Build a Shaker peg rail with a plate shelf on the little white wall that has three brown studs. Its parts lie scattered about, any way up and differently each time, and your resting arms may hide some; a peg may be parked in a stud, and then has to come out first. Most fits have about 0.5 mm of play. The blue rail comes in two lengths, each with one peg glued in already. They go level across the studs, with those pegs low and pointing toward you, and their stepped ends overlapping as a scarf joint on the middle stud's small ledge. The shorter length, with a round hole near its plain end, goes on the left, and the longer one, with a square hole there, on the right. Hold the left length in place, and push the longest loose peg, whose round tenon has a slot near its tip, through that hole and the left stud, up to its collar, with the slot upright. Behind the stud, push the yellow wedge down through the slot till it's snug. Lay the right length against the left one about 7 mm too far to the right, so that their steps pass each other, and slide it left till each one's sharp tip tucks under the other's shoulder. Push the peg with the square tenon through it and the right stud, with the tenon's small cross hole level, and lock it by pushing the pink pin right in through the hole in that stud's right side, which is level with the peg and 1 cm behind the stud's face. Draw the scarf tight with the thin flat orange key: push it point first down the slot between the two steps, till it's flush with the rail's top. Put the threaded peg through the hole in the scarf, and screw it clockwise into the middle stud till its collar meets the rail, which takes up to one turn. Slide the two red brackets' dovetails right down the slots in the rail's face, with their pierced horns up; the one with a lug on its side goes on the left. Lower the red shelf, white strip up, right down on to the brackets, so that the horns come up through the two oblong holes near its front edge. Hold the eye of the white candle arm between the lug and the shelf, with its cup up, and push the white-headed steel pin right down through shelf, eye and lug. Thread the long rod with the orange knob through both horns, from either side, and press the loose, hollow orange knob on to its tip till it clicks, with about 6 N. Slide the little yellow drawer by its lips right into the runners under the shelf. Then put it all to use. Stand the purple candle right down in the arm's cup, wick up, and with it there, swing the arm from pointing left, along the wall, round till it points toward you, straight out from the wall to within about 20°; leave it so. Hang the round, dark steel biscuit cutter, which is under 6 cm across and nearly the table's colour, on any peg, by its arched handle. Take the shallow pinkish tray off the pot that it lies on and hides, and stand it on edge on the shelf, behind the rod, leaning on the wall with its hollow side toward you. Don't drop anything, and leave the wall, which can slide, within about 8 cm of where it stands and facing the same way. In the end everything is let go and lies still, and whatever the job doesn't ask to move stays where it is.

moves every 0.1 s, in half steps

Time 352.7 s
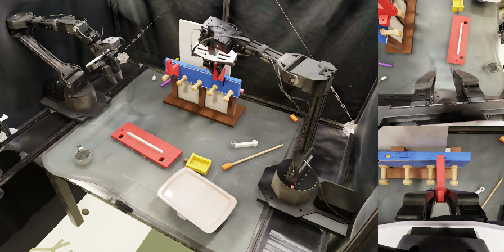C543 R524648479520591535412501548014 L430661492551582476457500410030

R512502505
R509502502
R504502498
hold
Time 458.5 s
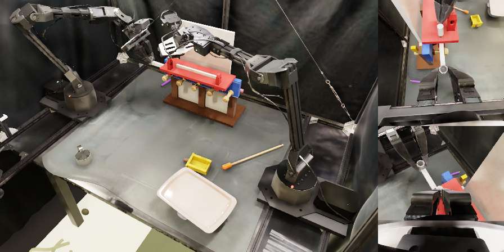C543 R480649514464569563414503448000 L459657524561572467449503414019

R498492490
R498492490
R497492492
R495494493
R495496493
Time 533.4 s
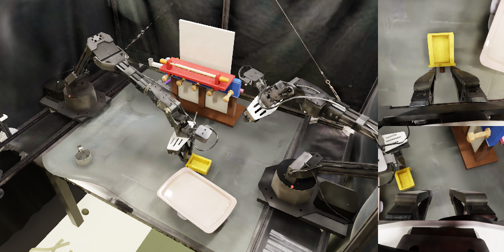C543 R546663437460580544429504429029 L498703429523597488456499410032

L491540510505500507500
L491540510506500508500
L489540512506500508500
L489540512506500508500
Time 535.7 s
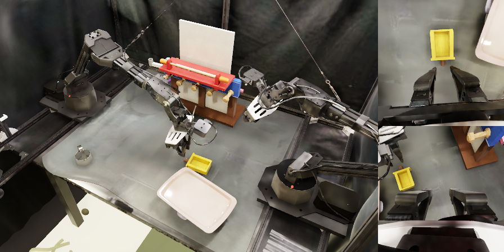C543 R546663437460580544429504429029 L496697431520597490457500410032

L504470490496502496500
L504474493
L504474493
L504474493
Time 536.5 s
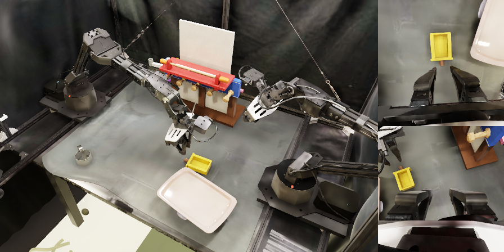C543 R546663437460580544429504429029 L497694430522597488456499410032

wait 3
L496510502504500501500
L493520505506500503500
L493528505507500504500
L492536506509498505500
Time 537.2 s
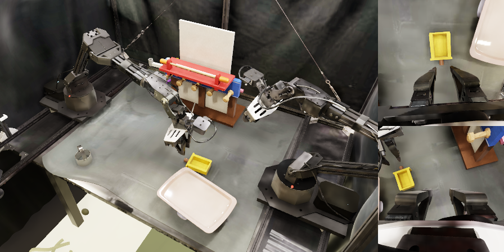C543 R546663437460580544429504429029 L496694430522597490455501411032

L493534507509498505500
L495532506506498505500
L497528506504498504500
L497526506504498504500
L497526506503498506500
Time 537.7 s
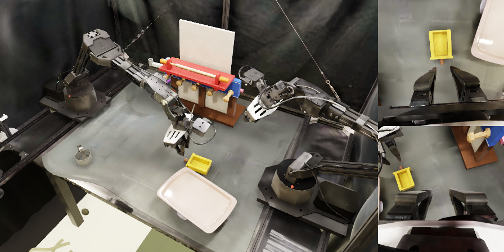C543 R546663437460580544429504429029 L495695430521597492455502411032

L499526504
L499520504
L500512503
L500506503
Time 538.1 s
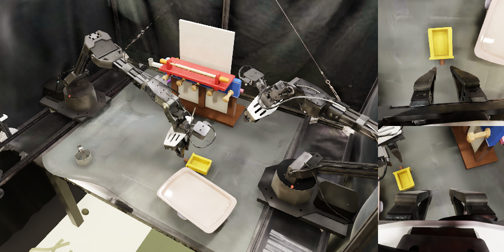C543 R546663437460580544429504429029 L495698431519598493455502411032

L502502504
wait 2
L503506503
L504512501
L506516503499498499500
L506512503
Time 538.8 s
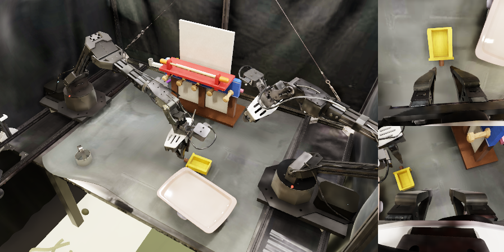C543 R546663437460580544429504429029 L495699430520598492456502410032

L506514505
L500520508
L500522508
L502524507
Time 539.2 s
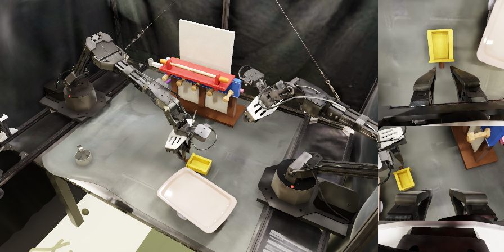C543 R546663437460580544429504429029 L496701430520598492456501410032

L500526506
L499520507
L499520507
L499522507
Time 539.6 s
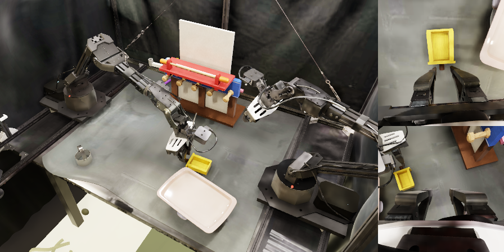C543 R546663437460580544429504429029 L497703430520598491456501410032

L500520508
L500520508
L499522507
L499520507
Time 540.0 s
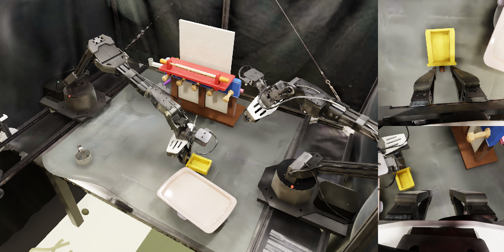C543 R546663437460580544429504429029 L497706430520598491456501410032

L499516507
L499516507
L499514507
L500512508
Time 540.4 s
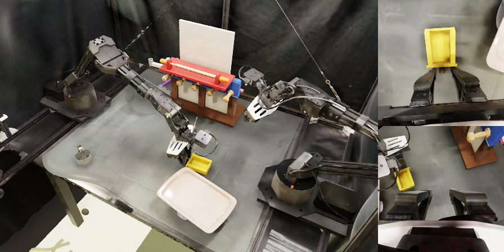C543 R546663437460580544429504429029 L497707430520598492456501410032

L500510508
L500508508
L499506507
L499504507
L499504507
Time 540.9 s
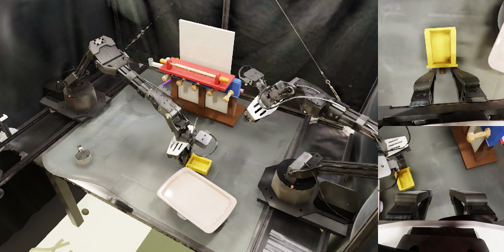C543 R546663437460580544429504429029 L497708430520598492456501410032

L499504507
L499502504
hold
hold
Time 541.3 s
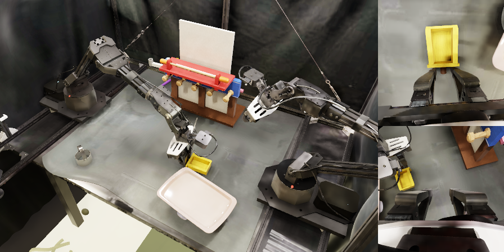C543 R546663437460580544429504429029 L497709431520598492456502410032

hold
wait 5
L500498500499500499468
L500498500499500499468
L501494499499500499481
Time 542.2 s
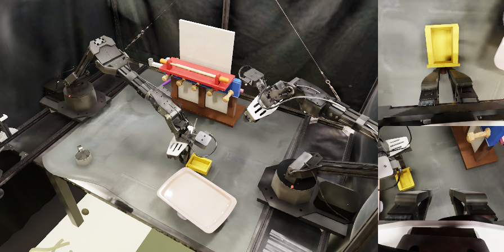C543 R546663437460580544429504429029 L497709431520598492456502410014

L501494499499500499487
L501494499499500499487
L501494499499500499487
L501494499
L501496499
L501494499
L501494499
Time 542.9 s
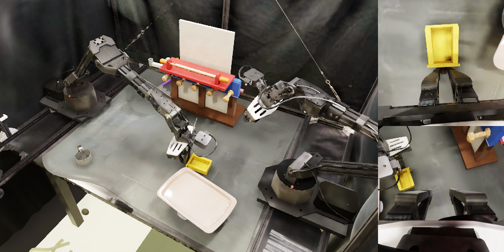C543 R546663437460580544429504429029 L497709431520598492456501410014

L501496499
hold
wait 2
L500484500
L499470501
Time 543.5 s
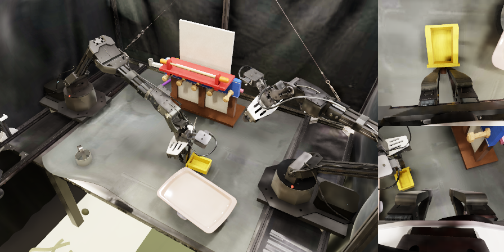C543 R546663437460580544429504429029 L497708431520598492456501410014

L500454500501498501490
L503444500500496500490
L500442508500478500490
L499442516500460500490
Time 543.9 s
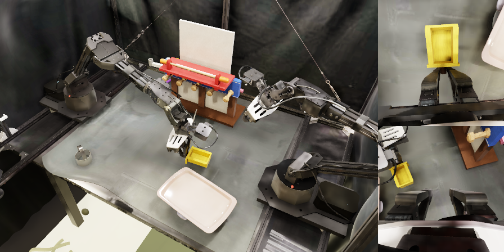C543 R546663437460580544429504429029 L496700432519598494465501407014

L492440536501442501490
L487436550504432504490
L480432560506426505490
L478432566507422504490
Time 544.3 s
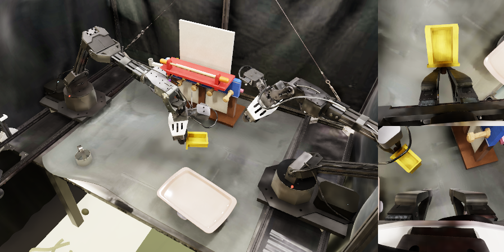C543 R546663437460580544429504429029 L493689441517598504507502400014

L479430568507420501490
L479430568508420500490
L481432566507422495490
L484430566508424491490
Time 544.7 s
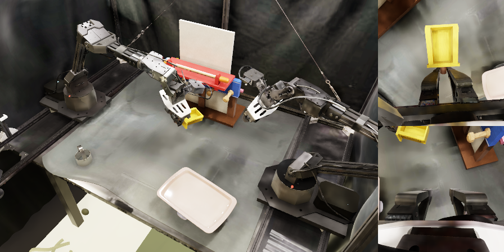C543 R546663437460580544429504429029 L489676452514598514555504416014

L486434560507432490490
L487444559508440491490
L491454551507450493490
L494460546505460494490
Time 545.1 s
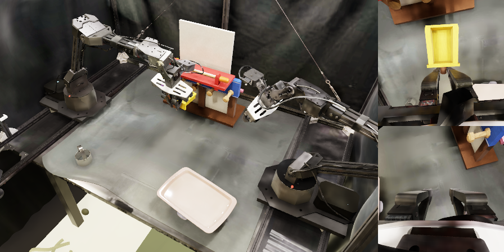C543 R546663437460580544429504429029 L486666461513597521581502441014

L504474541504474496490
L511484539504486498490
L516494536503492500490
L517498534
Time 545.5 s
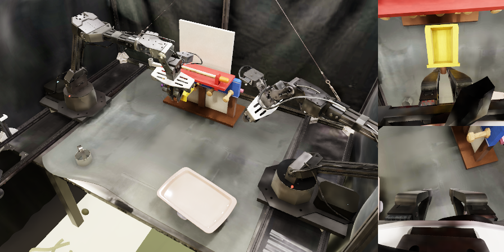C543 R546663437460580544429504429029 L487663467513597523586501449014

L514502523
L509502511
L504502504
L503504500
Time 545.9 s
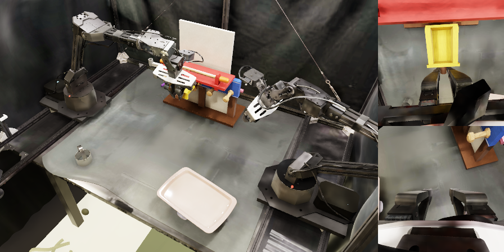C543 R546663437460580544429504429029 L488663469512597523586501450014

L504504501
L503504500
L503504500
L501506501
L501508501
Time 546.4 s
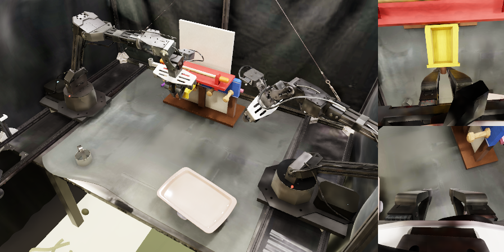C543 R546663437460580544429504429029 L488662469513596523586500449014

L500508500
L500508500
L500506500
L500504500
hold
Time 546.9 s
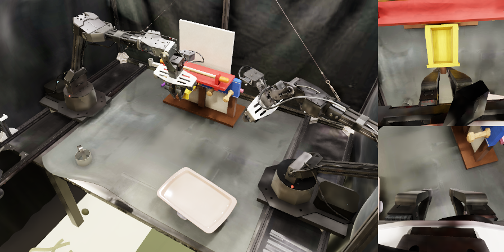C543 R546663437460580544429504429029 L488663469512596524586501449014

hold
hold
L500500500
L499502501500502500490
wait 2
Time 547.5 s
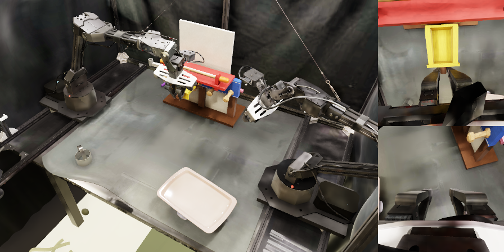C543 R546663437460580544429504429029 L488663469513596524586501449014

L497502500
L497500500
L496502502
hold
hold
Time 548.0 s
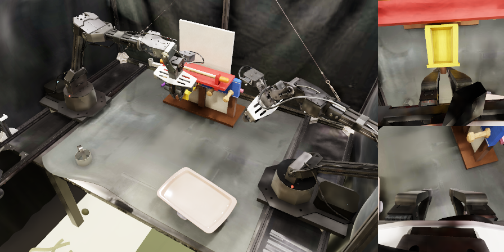C543 R546663437460580544429504429029 L488664469512596524586502449014

L499496501
hold
L500496500
L500496500
L500496500
L500496500
L500496500
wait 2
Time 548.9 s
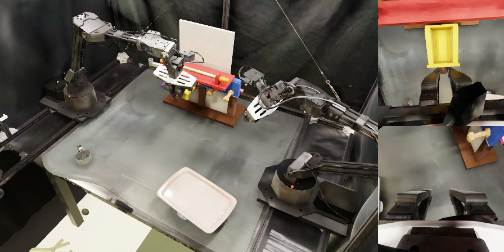C543 R546663437460580544429504429029 L488663469512596524586502448014

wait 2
L501500501
L503500503497500500490
L504500504
L503500506
L503502506
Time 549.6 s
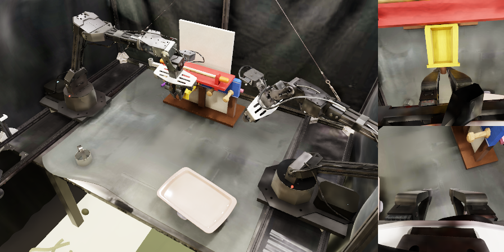C543 R546663437460580544429504429029 L489663469513596523586501448014

L502500504
L502502504
L500502506
L502500504
L503500506
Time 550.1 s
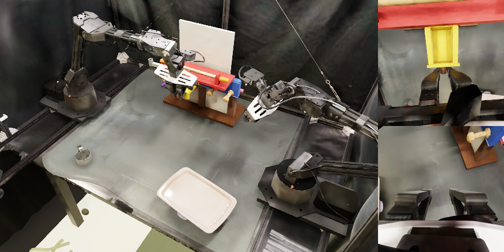C543 R546663437460580544429504429029 L489663470513597523585501448014

L503502506
L503502506
L505502507
L503502508
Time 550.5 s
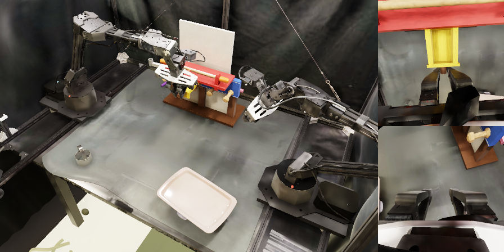C543 R546663437460580544429504429029 L489663471513597523585501448014

L503500508
L505500510
L508500512
L509500514
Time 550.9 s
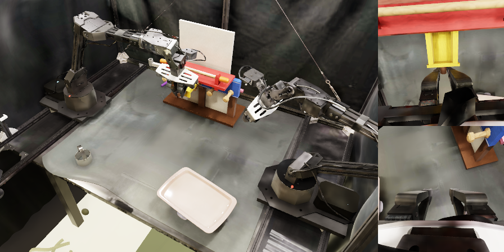C543 R546663437460580544429504429029 L490663473513597523585501448014

L509500517
L511500515
L511500515
L511500515
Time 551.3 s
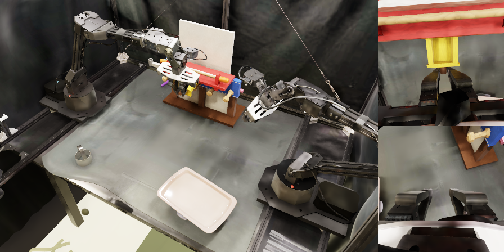C543 R546663437460580544429504429029 L491663475513597523585501448014

L512500516
L512500516
L514500518
L514500515
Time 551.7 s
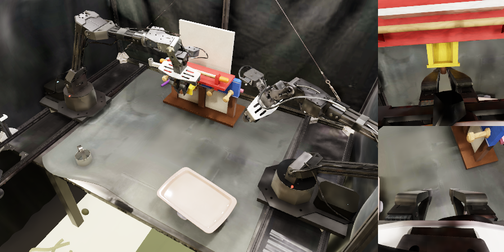C543 R546663437460580544429504429029 L492663477513597523585501447014

L514500515
L515500516
L514502518
L514502518
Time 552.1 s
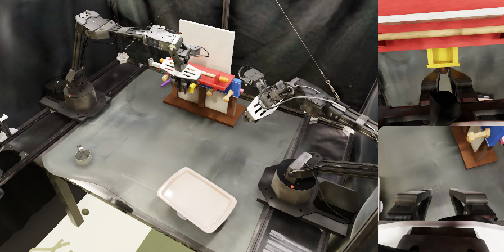C543 R546663437460580544429504429029 L493663479513597522585501448014

L516502518
L516504518
L517502520
L518504522
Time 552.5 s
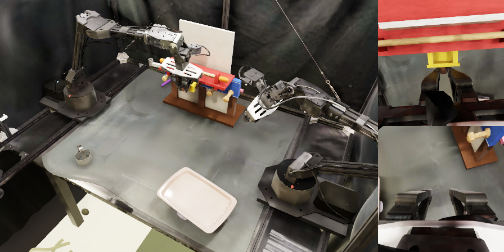C543 R546663437460580544429504429029 L494663480513597522585501447014

L520504523
L518504522
L518504522
L517504523
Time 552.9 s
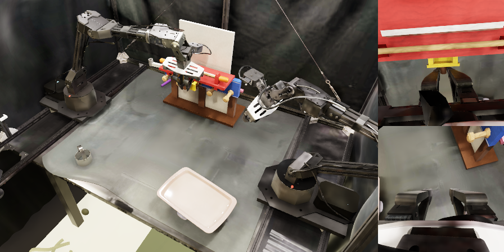C543 R546663437460580544429504429029 L495663483512597522585501447014

L518504522
L517504520501496499490
L517504520
L515504519
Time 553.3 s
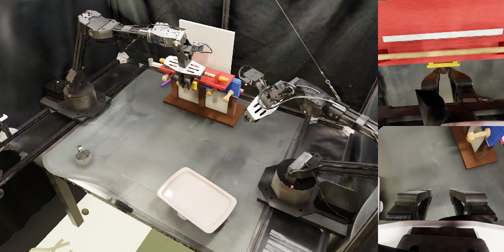C543 R546663437460580544429504429029 L496662484513597522585501448014

L515504522
L515504522
L517504523
L517504520
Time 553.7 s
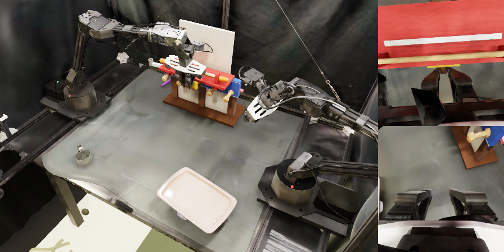C543 R546663437460580544429504429029 L497662486513597522585501448014

L512504516
L512504514
L510502509
L511502512
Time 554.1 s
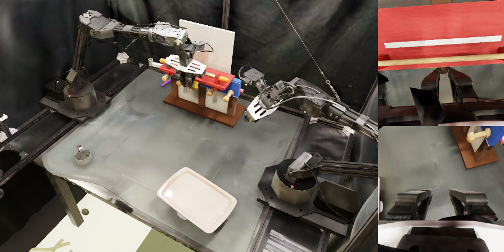C543 R546663437460580544429504429029 L497662486513597522585500448014

L510504509
L508504510
L506502511
L506502511
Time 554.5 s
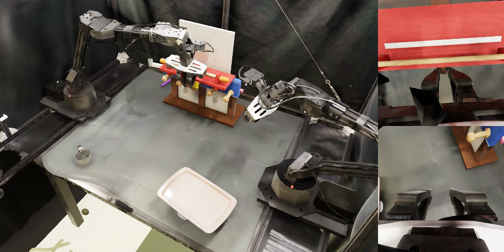C543 R546663437460580544429504429029 L498662486513597522585500448014

L505504510
L505504510
L503502511
L502502504501498499514
L499500499500500500512
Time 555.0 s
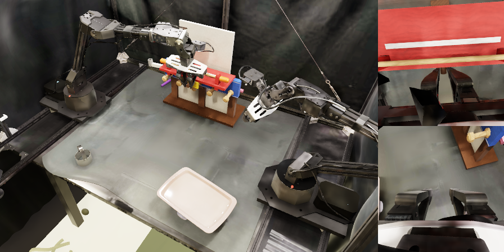C543 R546663437460580544429504429029 L498662487513597522586500448019

L500500497500500500510
L497502492
L495496485
L492492482
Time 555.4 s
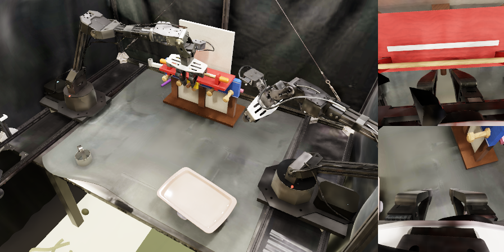C543 R546663437460580544429504429029 L498662487513597523586500449024

L490488478
L487486472
L482474460
L476464446
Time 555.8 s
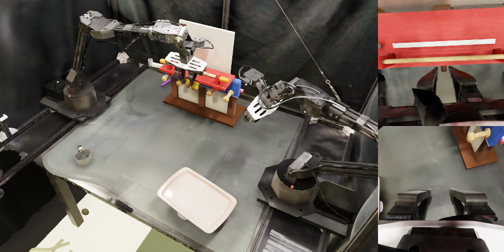C543 R546663437460580544429504429029 L497659485513597523586501449024

L470462459
L465466476499502504500
L451454515497502506500
L437440540496502507500
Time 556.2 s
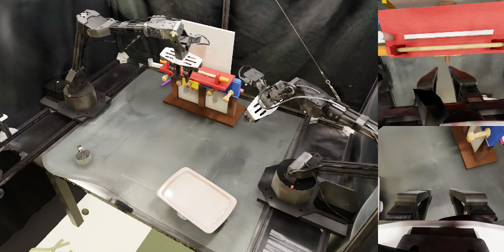C543 R546663437460580544429504429029 L491652485511597523586503448024

L416428564493502507500
L402426579493502507500
L397434582490506505500
L397446582489508503500
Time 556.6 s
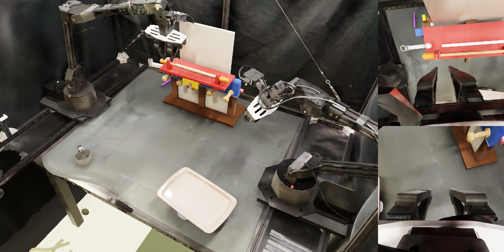C543 R546663437460580544429504429029 L477639500509598519585502447024

L416476581487508499500
L435500581487508496500
L461536594491504492500
L476558607494500489500
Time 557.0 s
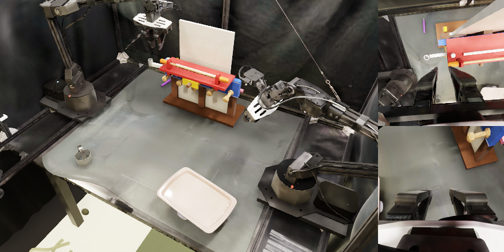C543 R546663437460580544429504429029 L466638518514598514583496444024

L480576614498494490500
L479582613500490492500
L472592609501488496500
L465600611503486497500
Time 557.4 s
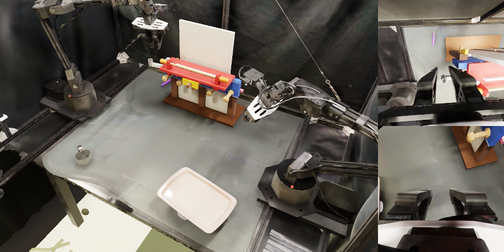C543 R546663437460580544429504429029 L462651541519597517586492450024

L470612602506490500500
L475620593507496501500
L498632568507508504500
L518644549505516507500
